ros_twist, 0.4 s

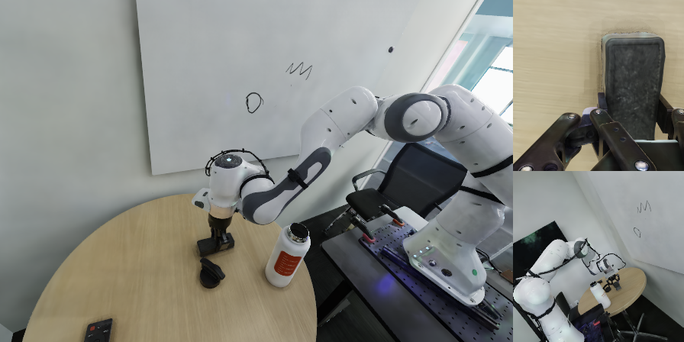R 572 -392 27, 0 0 -100, 6 100 0, 48. Camera 793 7 655, -52 -66 -55, -84 49 21

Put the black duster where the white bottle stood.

twist: {linear: {x: 0.001, y: 0.000, z: 0.000}, angular: {x: 0.00, y: 0.00, z: 0.00}}
gripper: {position: 0.008}
